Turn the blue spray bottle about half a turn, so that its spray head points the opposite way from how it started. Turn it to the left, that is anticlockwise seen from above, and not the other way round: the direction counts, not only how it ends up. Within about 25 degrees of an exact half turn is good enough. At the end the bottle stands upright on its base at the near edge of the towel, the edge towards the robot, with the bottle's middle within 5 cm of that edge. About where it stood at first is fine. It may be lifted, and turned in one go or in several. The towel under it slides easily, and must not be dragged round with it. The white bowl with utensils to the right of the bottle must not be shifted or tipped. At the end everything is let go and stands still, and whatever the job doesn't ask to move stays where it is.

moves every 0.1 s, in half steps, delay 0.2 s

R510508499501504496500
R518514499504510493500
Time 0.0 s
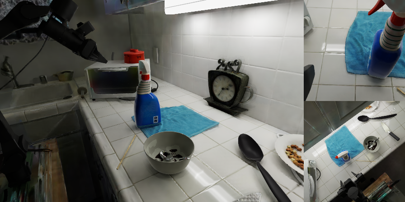C523 R452526417568564535549496413086

R523518497506514492500
R523518497504512490500
R520514497503510492500
R521516496504512493500
R521514496506512492500
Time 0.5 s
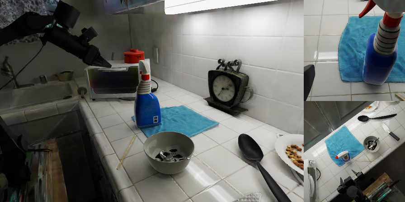C523 R456530417574559531541496409086

R521516496504512490500
R521518496504512490500
R521514496504512493500
R521514496504512493500
R520514497504512493500
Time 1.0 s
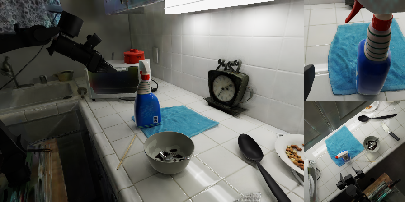C523 R462535416581553525531496405086

R518516499504510493500
R517512497504510493500
R516512496504508493500
R513510496503508494500
R510506499501506496500
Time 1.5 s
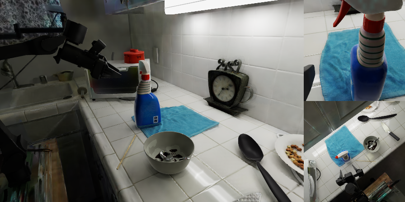C523 R466539416586547519523498403086

R509504497501506496500
R510506499501506496500
R510508499501506496500
R510506499501504496500
R509506497503504497500
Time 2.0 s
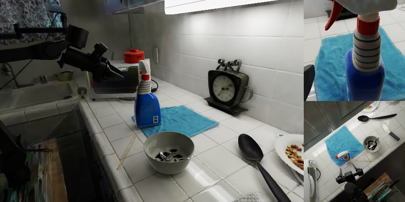C523 R469541415589543515517498402086

R507506499
R507504499501504499500
R507504499501504496500
R506504500
R506504500503504497500
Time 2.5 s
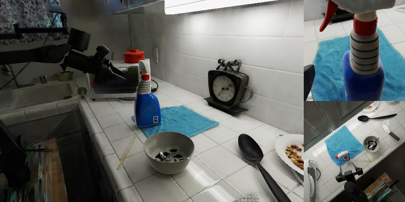C523 R471542415590541513514499401086

R504502499
R507504499500504497500
R506504500
R507506499500504497500
R507504499503504497500
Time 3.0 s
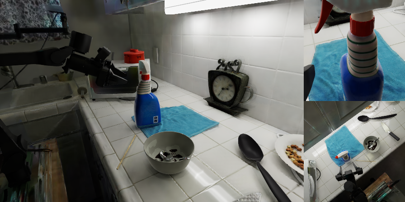C523 R472544415591539510511500401086

R506504500
hold
hold
hold
hold
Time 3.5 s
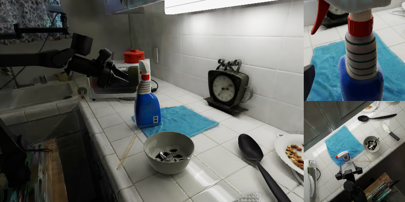C523 R473545415592538509510500400086

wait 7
R508506500499502499500
R518512502500504497500
R523518503500504497500
R524518505500504497500
R524518502501504496500
R524518502501504496500
R525514500500504497485
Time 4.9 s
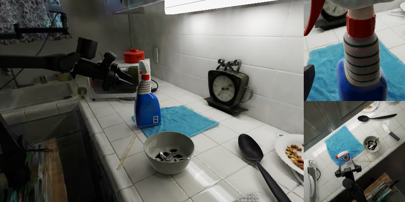C523 R478548416593536506507500400086

R527512502500504500485
R525510503500504500500
R525510500500504500506
R523512500500504500500
R521508502
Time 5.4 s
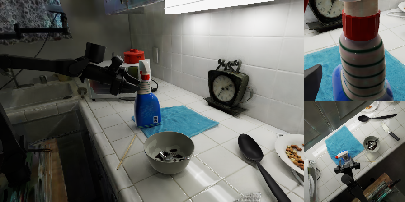C523 R484552416594535503504500400072

R518508502500504500500
R517506500
R514504500
R507502499500502500460
R501500501500500500460
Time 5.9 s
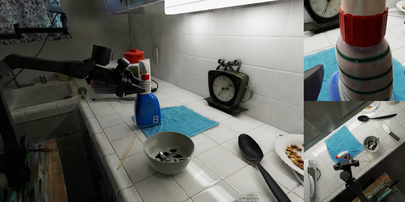C523 R489554416594535501501500400070

R501500499500500500460
R501500499500500500460
R500500500500500500461
R500500500500502500461
R500500497500502500461
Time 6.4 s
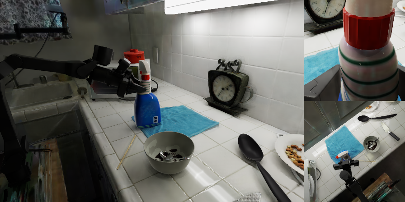C523 R489554417594535501501500400039

R500488500
R500476500
R499468499
R499462499
R497462500
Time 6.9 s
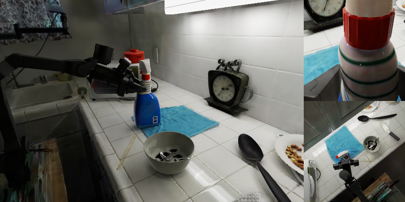C523 R490554416593537500500499400039

R497470500
R499484501
R499486501
R499486501
R499486501
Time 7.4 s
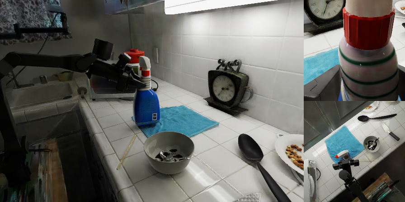C523 R489550416593537500500499400039

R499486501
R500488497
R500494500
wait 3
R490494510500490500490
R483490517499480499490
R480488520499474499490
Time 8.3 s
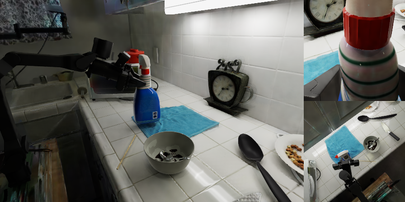C523 R489548416593536500501500400039

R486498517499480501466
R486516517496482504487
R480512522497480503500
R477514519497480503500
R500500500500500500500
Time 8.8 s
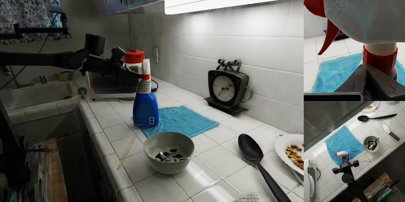C523 R485544420593533517518501402000

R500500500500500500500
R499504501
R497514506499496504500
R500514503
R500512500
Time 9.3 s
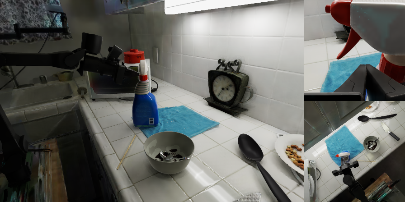C523 R483542422592531523523501403000

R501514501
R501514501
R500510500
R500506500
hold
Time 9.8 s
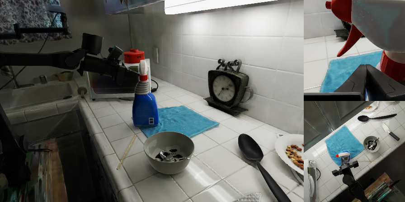C523 R483543422592532522523501403000

hold
hold
R489496497
R479494495500502503500
R476492493500504503500
R477492491500506503500
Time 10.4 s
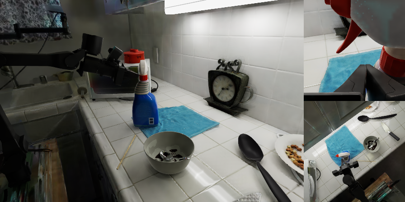C523 R482543422592533522523500403000

R482494493
R486500491499506501540
R489506489500506503540
R493508487500506503540
R493508487500504503540
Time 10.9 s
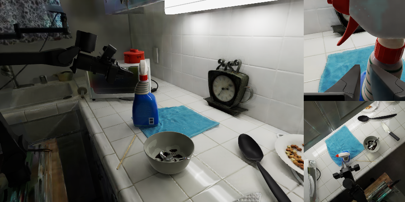C523 R477542420592535518519500402019

R493508490499504501537
R494506489499504501526
R496504490500504503500
R496504493
R496504493500504503500
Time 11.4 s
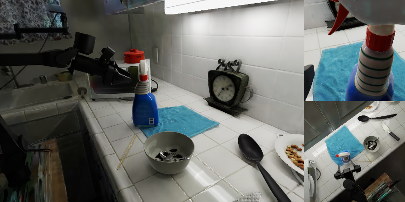C523 R476544418592537515516500401086

R496500493
R494502494
R494502494500502500500
R497504494499504501500
R496504493
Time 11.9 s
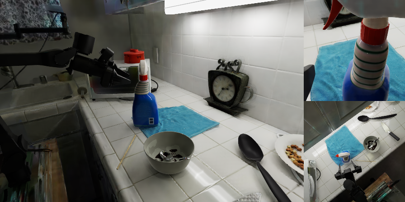C523 R474544417591539513514500401086

R496504493499504501500
R496504493
R496504493500504503500
R494506494
R496502493
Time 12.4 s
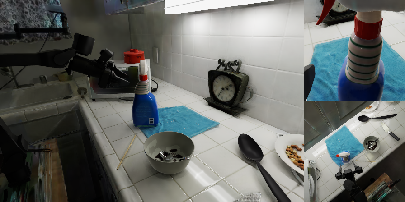C523 R474545415591540510511499401086

R499502496
hold
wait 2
R510504502500504500500
R520512503500506500500
R527514505501508499500
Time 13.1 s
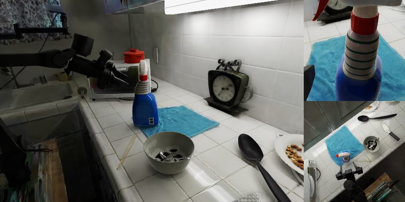C523 R473546414591540508509499400086

R527516505501506499500
R518508502
R520508503501504499486
R525510500501506499486
R528510500
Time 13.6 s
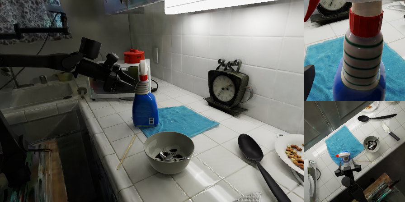C523 R478549415592540504505500400080

R524510502500504500500
R521510502
R521508502500504500500
R520508500
R517506500
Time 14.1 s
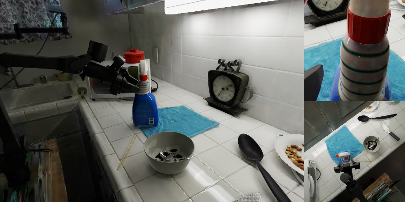C523 R484553416592540501501500400071

R514506500500502500500
R508502500500502500460
R501500501500502500460
R500498500501502499460
R500498500501500499461
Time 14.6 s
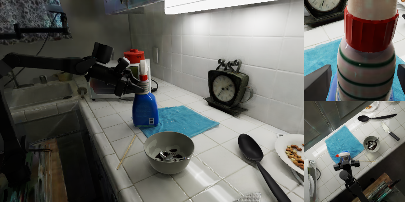C523 R488554416592540500500500400048

R500500500500500500463
R500502500500500500463
R500502500500500500463
R500488497
R500476500
R500468500
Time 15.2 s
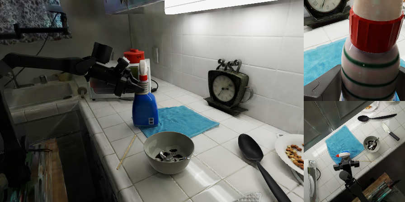C523 R487554416592540500499500400037

R500460497
R499460501
R500472500
R500482500
R501486499
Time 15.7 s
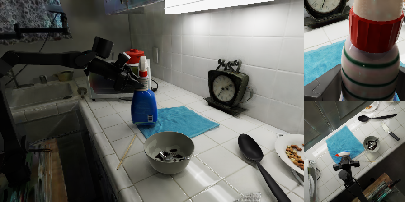C523 R487550416591542499499499400037

R500486500
R500486500
R500486497
R500490500
R499492501
R500496500
hold
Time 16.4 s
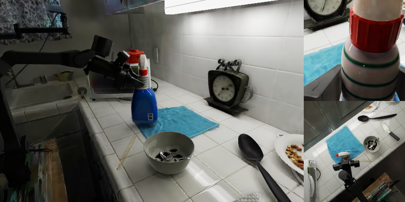C523 R488549416591541499499500400037

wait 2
R491494508500490500490
R484492518499480501490
R478486521499474499490
R486492517499480499490
R484498515500482500490
